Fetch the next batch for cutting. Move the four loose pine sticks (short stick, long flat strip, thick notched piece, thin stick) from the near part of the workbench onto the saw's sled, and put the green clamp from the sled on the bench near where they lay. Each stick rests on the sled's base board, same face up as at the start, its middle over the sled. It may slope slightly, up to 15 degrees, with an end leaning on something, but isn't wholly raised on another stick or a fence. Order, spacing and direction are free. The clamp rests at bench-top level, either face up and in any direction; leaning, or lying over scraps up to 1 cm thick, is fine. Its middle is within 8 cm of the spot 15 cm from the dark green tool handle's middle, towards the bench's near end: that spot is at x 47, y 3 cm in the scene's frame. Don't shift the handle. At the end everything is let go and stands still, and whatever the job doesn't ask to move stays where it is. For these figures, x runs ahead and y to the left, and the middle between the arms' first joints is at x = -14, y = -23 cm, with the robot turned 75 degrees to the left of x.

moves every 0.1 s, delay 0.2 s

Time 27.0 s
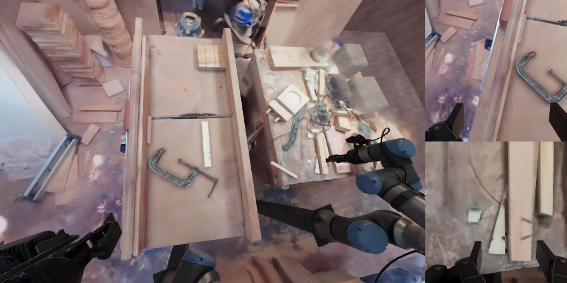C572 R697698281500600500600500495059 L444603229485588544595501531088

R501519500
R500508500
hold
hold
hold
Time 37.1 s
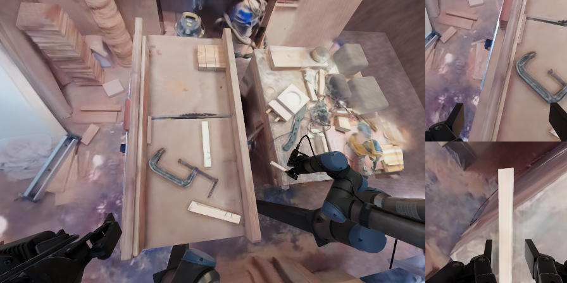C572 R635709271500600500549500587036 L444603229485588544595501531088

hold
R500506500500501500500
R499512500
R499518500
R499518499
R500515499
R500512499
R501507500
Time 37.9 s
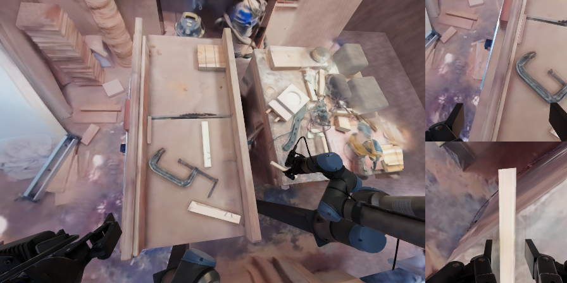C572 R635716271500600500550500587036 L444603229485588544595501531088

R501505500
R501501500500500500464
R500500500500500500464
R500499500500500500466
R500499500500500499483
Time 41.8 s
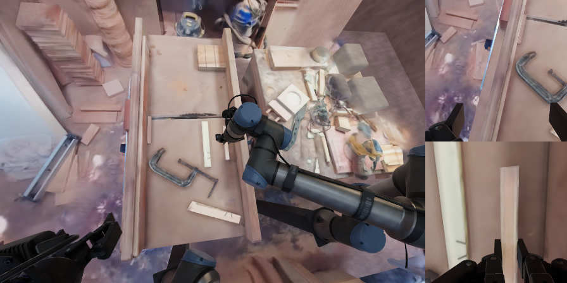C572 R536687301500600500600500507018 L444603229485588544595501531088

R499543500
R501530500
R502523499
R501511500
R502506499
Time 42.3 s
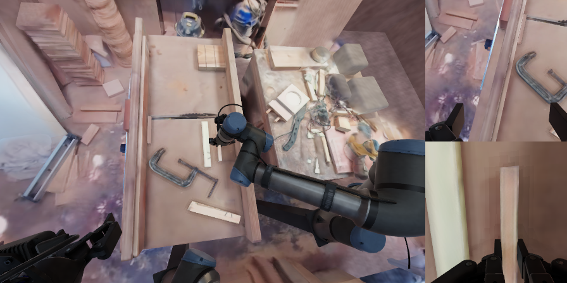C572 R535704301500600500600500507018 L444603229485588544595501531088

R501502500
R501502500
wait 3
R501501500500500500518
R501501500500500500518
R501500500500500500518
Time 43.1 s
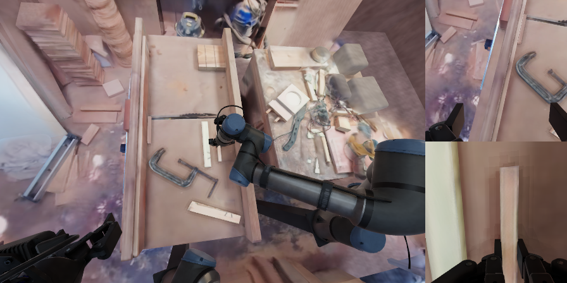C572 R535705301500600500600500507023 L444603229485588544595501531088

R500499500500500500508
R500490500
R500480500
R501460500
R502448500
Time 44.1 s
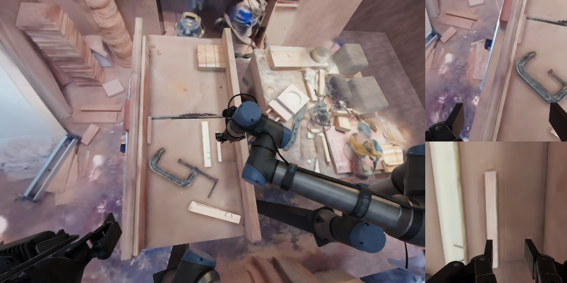C572 R544679301500600500600500507036 L444603229485588544595501531088

R574491500
R575499500
R575499500501501501500
R575500500
R575502500501502500500
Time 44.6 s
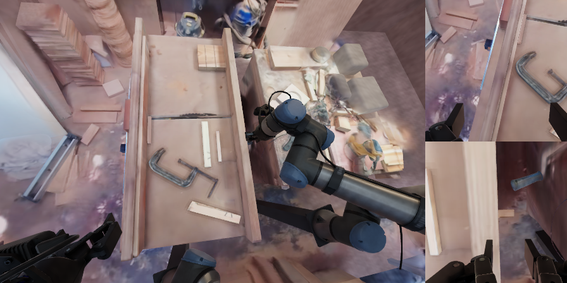C572 R578675301500600500600500506036 L444603229485588544595501531088

R575503501
R575504501
R575506501500501501500
R575508500
R574509500500502500500
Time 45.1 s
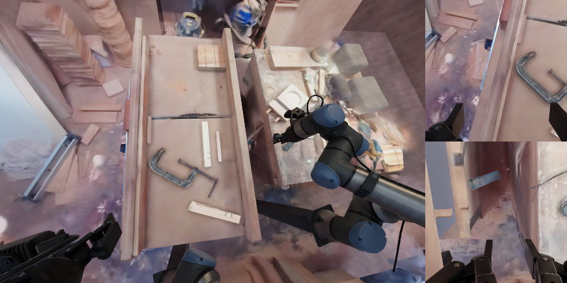C572 R612677301501600500600499504036 L444603229485588544595501531088

R574510499
R574511500
R574513500500501501500
R574513501
R574513500500502500500
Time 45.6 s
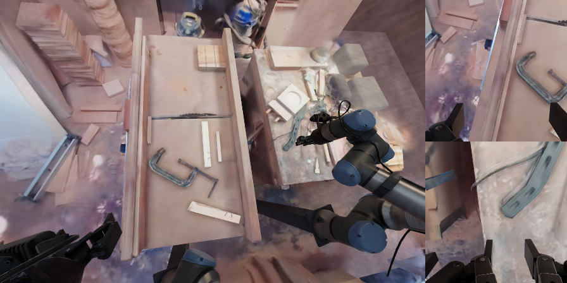C572 R646682301501600500600499502036 L444603229485588544595501531088

R574513500
R574513500
R574514500500501500500
R574516500
R572521500500502500500
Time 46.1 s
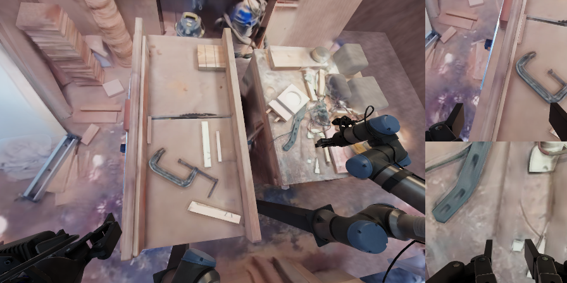C572 R682689301501600500600499500036 L444603229485588544595501531088

R571526500
R558535499
R548541499
R525539499
R513533499
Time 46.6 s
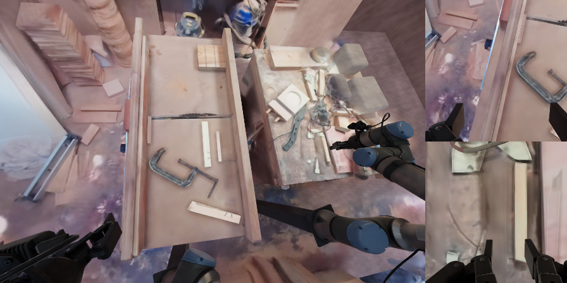C572 R708701301500600500600500498036 L444603229485588544595501531088

R501518500
R501508500
hold
hold
R500505497500499500500
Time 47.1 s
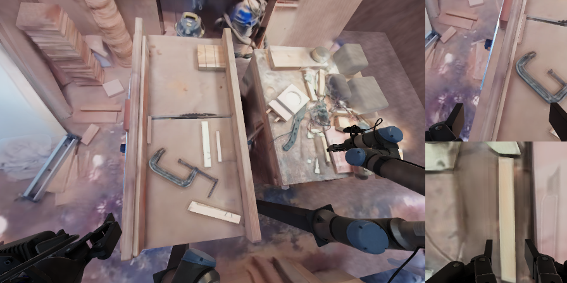C572 R711709301500600500600500498036 L444603229485588544595501531088

R500511494500498501500
R500517494
R499519497
R499516499
R499512499
R500507500
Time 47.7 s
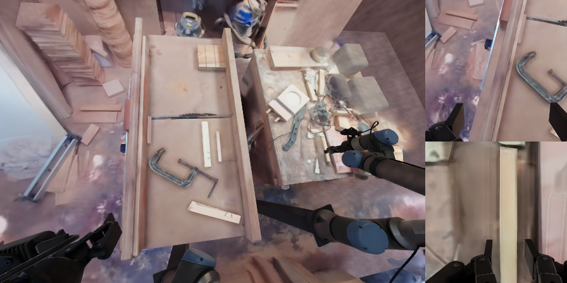C572 R711716299500600500600500500036 L444603229485588544595501531088

R500504500
R500502500500500500465
R500500500501500500465
R500500500500500500468
R500499500500500500481
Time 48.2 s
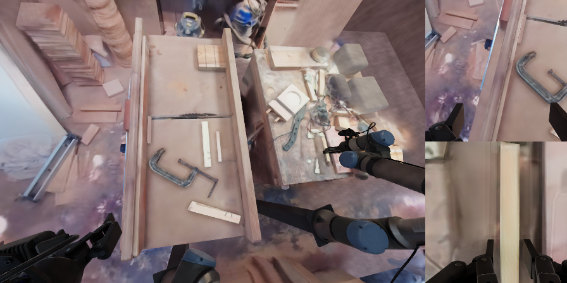C572 R711717299500600500600500500019 L444603229485588544595501531088

R500494500500500500481
R500490500500500500481
R500480500
R500474500
R500465502
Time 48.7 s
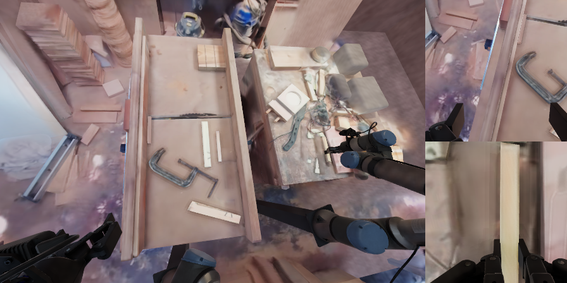C572 R711715298500600499600500500019 L444603229485588544595501531088

R500462502
R500474502
R499488501
hold
hold
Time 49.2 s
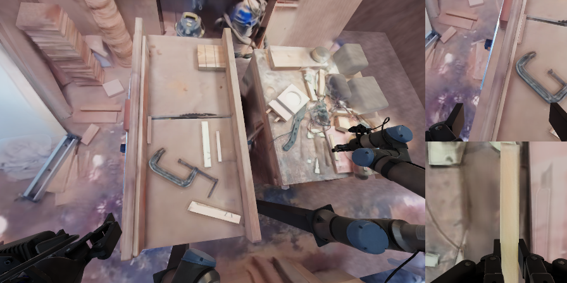C572 R711703299500600500600500500019 L444603229485588544595501531088

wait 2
R483493500
R467486500
R447477499
R440475499
R432472499500499500490
R430472499
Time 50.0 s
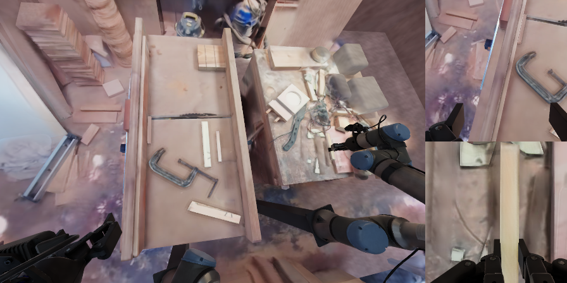C572 R695696299500600500600500500019 L444603229485588544595501531088

R428473500
R428474500501499500490
R427477500
R427477500
R425480500500499500490
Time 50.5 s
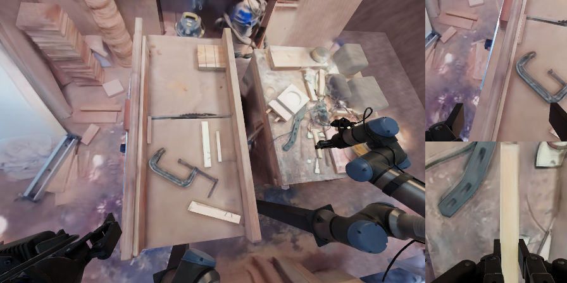C572 R663685298500600500600500502019 L444603229485588544595501531088

R425481500
R425485500
R424487500500499500490
R424490499
R424492499
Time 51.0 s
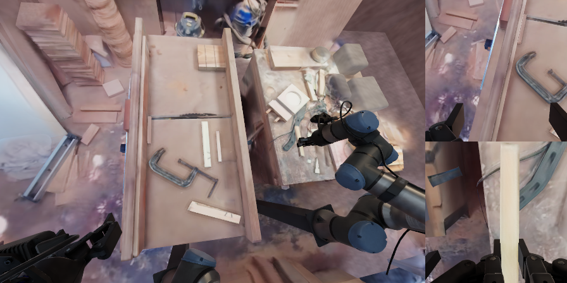C572 R629677298500600500600500503019 L444603229485588544595501531088

R424494499500499499490
R424495500
R423498500
R424499500500499500490
R423501499
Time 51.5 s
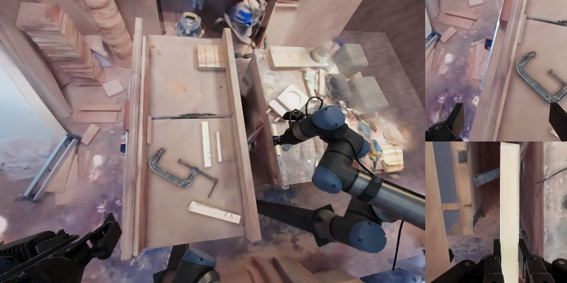C572 R595674298500600500600500505019 L444603229485588544595501531088

R424500499
R423501499500499500490
R423500499
R423500499
R424501499
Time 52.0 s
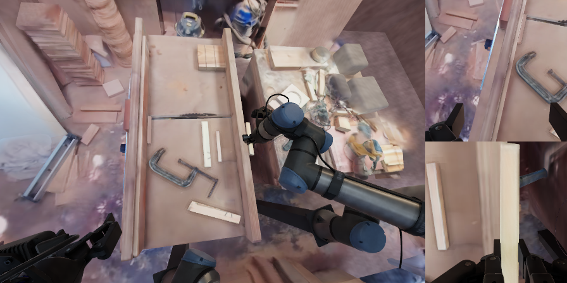C572 R557674298500600500600500506019 L444603229485588544595501531088

R424502499500499500490
R423503499
R424508499
R425514499
R431529499
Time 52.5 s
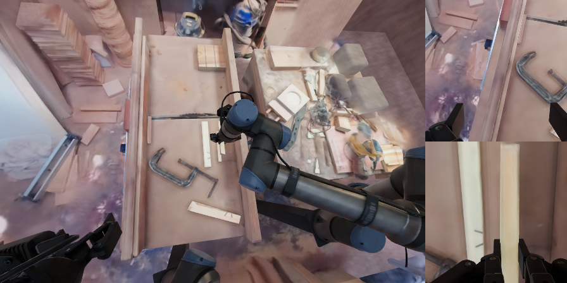C572 R526675297500600500600500507019 L444603229485588544595501531088

R436538499
R457551500
R472555500
R490551500
R495544499
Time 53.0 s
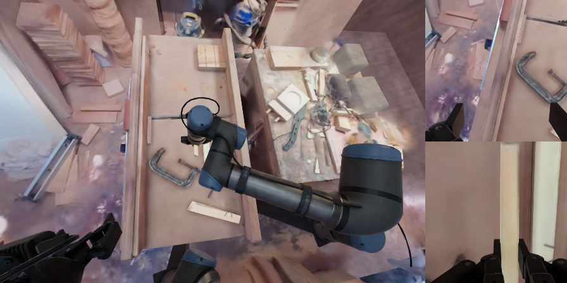C572 R501694297500600500600500507019 L444603229485588544595501531088

R500530500
R500523500
R501511500
R501506500
R501502500
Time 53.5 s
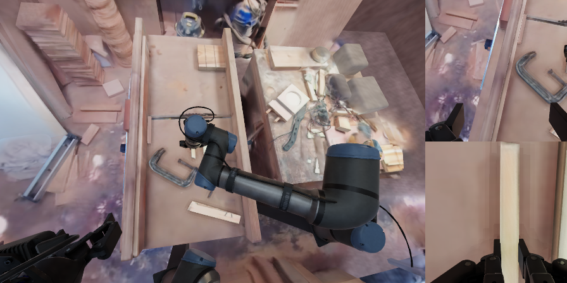C572 R500705297500600500600500507019 L444603229485588544595501531088

hold
hold
R500501500500500500518
R500502500500500500518
R500501500500500500518
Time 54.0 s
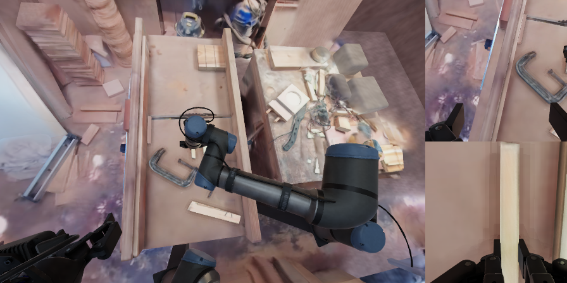C572 R500705297500600500600500507019 L444603229485588544595501531088

R500500500500500500508
R500491500
R500482500
R498463498
R495450496
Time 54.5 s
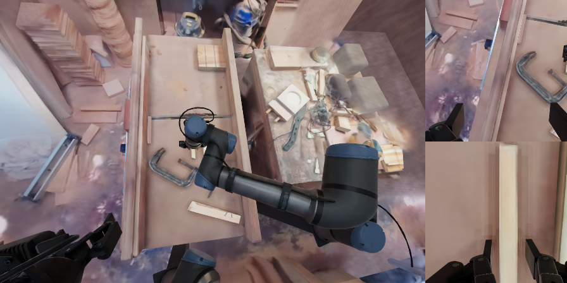C572 R501704297501600500600499507037 L444603229485588544595501531088

R484447479501495501515
R474453464501490501515
R468468453503477502513
R469480456504468503500
R472492459505461504500
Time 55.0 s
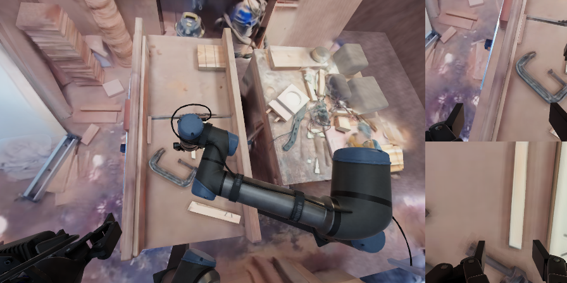C572 R493685287500600501598500518052 L444603229485588544595501531088

R473496461504461503500
R474501462504462503500
R473504461504462503500
R475517463504464503500
R477527464504466503500
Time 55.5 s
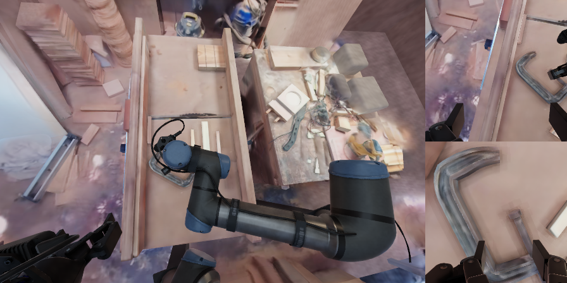C572 R480685267491599506566501575052 L444603229485588544595501531088

R485531477503480502500
R491529487501491501500
R498518497
R499508498
hold
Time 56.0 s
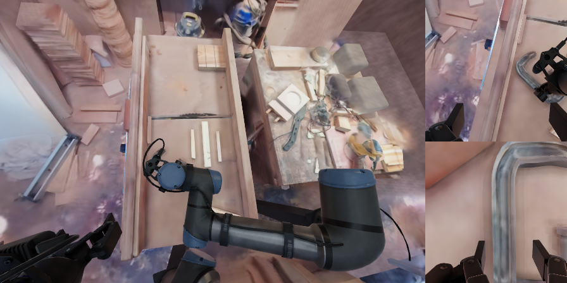C572 R475696259488599506546500589052 L444603229485588544595501531088

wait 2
R499507498
R498514498
R499523498
R500525499
R500521499
R500515500
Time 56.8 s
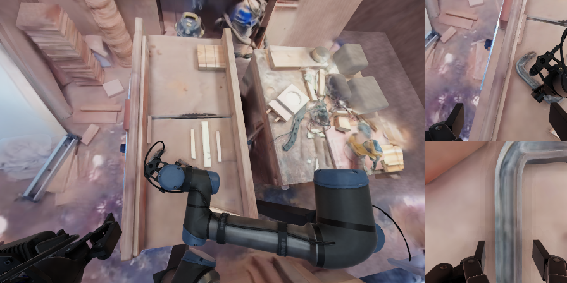C572 R474703259488599506546500589052 L444603229485588544595501531088

R500509500
R500506500
R500503500500500500460
R500501500500500500460
R500499500500500500460
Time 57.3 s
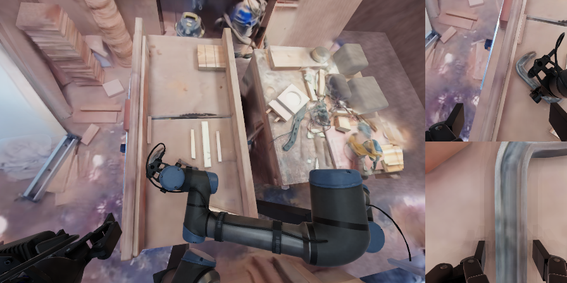C572 R474706259488599506546500589049 L444603229485588544595501531088

R500499500500500500468
R501495500500500500476
R501490500500500500476
R503480500500500500476
R502471501
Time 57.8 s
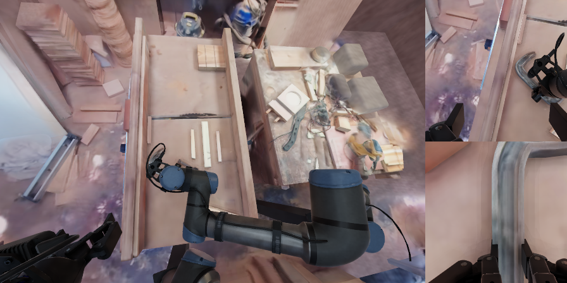C572 R475706258489599506546500589025 L444603229485588544595501531088

R502459501
R503455501
R503451502
R504453502
R502468502
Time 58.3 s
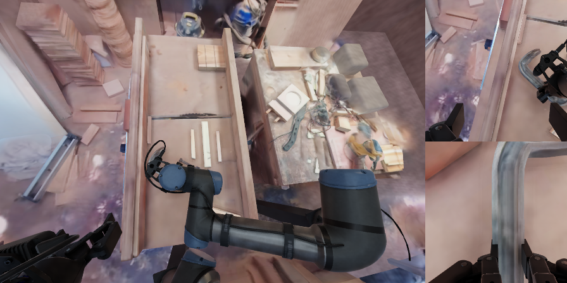C572 R477692258489599506546500589025 L444603229485588544595501531088

R500482501
R498493501
R498494501
R498494501
R498494501
R499495501
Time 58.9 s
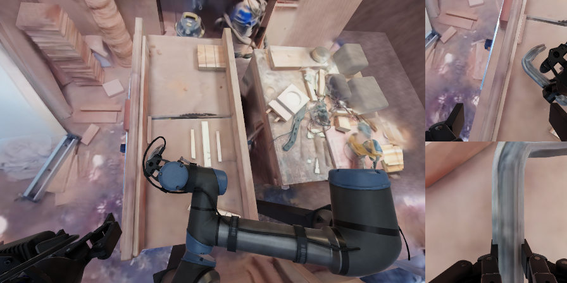C572 R478685259489599506546500589025 L444603229485588544595501531088

R499497500
hold
hold
hold
R509491502
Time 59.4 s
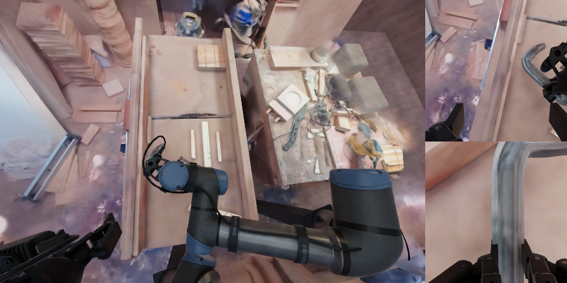C572 R477683259488599506546500589025 L444603229485588544595501531088

R519483504
R533473507
R540472508
R550469510500505500490
R557470511500510500490
R566475513500519500490
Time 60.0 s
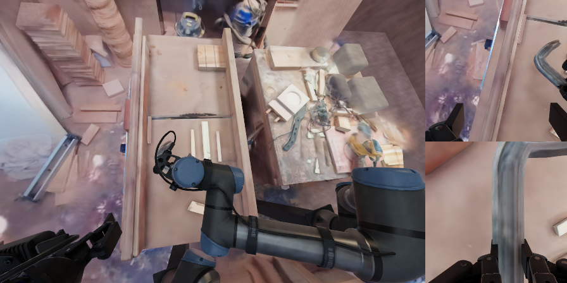C572 R491673261488599506547500588025 L444603229485588544595501531088

R570479515500523500490
R573488515500528500490
R573493516500529500490
R574499515500532500490
R574500516500533500490
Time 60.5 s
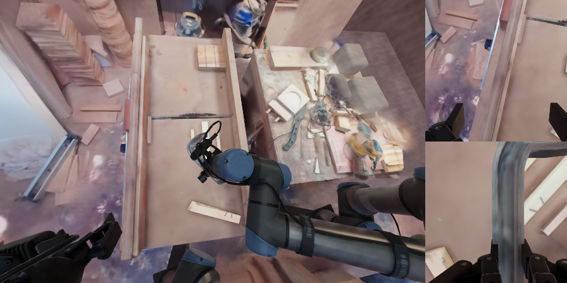C572 R522664267491599510575500566025 L444603229485588544595501531088

R574501515500535499490
R574501515500536499490
R575501515500537499490
R575501515500538500490
R575501515500539500490
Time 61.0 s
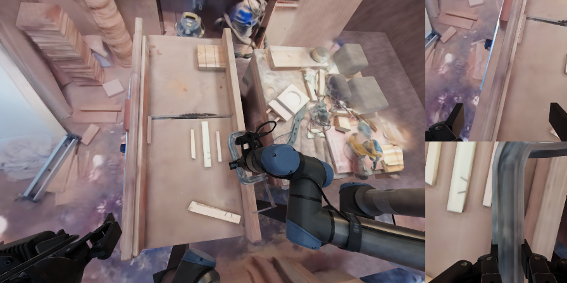C572 R555664274497599513598500517025 L444603229485588544595501531088

R575502514500540499490
R575502514500540499490
R574502515500540499490
R575503515500540500490
R575503514500540499490
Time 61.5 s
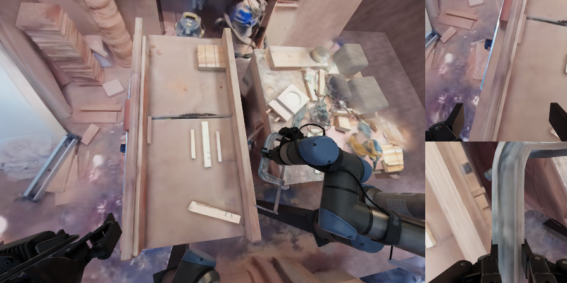C572 R588663281506599512590500457025 L444603229485588544595501531088

R575507513500539499490
R574509513500539499490
R574514514500538500490
R573516513500537500490
R572520513499535500490
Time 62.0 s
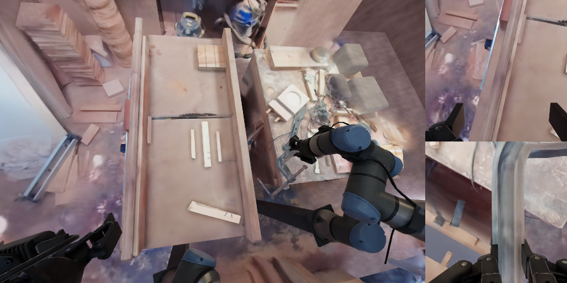C572 R621666287512599507548501412025 L444603229485588544595501531088

R571523512499535500490
R570527513499533500490
R569530512499532499490
R568531512499529499490
R568532511499527499490
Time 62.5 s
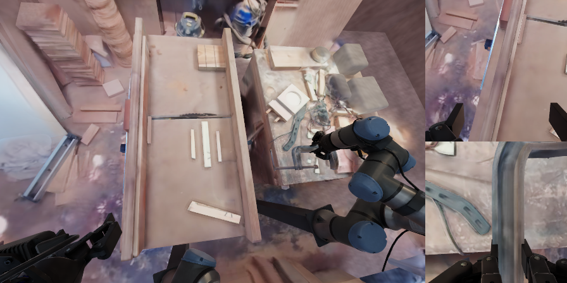C572 R656677294514599499492500400025 L444603229485588544595501531088

R566537511500522500490
R564541510499518500490
R554548508499510500490
R544552506499504499490
R526554502
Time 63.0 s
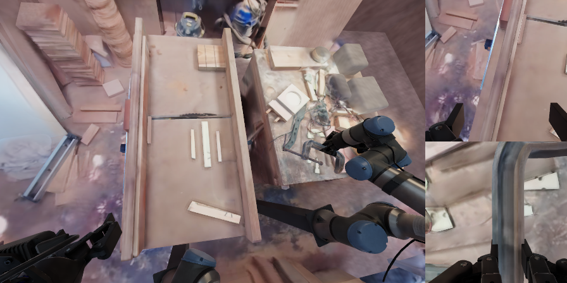C572 R682691299513599496464501407025 L444603229485588544595501531088

R515552500
R505544498
R503538498
R502526498
R501520497
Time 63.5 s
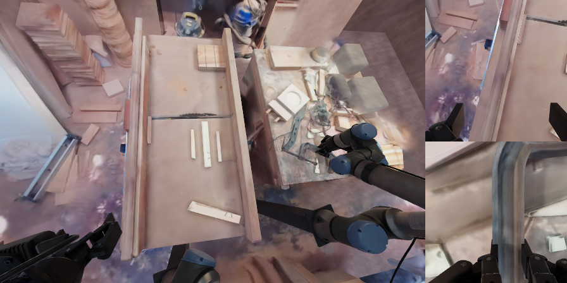C572 R689712300513599496465501407025 L444603229485588544595501531088

R501510497
R501506497
R501503498
R501503497
R501502498
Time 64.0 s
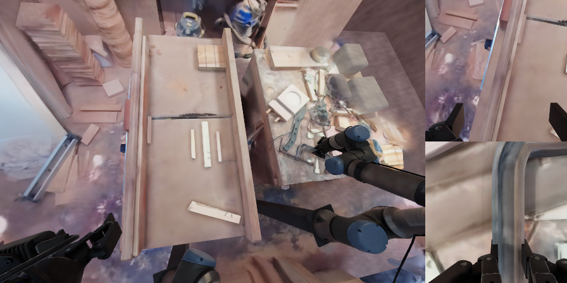C572 R689716300513599496465501406025 L444603229485588544595501531088

R501501498
hold
hold
R500501499499500500518
R500501499499500500518
R500501499499500500518
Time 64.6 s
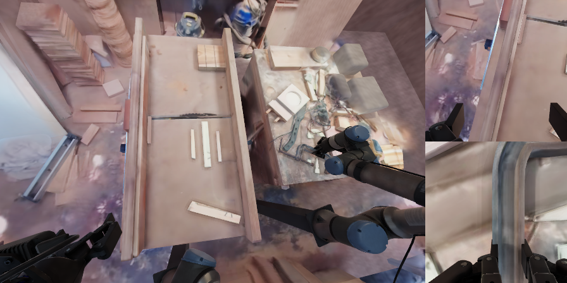C572 R689717300513599495465500406029 L444603229485588544595501531088

R500500500500500500509
R500490500
R500481500
R500462501
R500451501
